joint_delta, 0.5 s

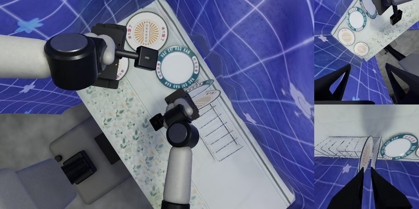R joints -65 24 -65 -83 -51 -33 -72, 521 -34 193, 32 -14 -94, 6 99 -13, 18. L joints -113 39 -85 -87 66 82 -47, 401 164 421, 1 1 -100, -67 -74 -1, 89. Camera 418 -5 996, 3 4 -100, 83 -56 0

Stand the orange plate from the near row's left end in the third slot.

R517574482401512578544501 L498497502501501503499500
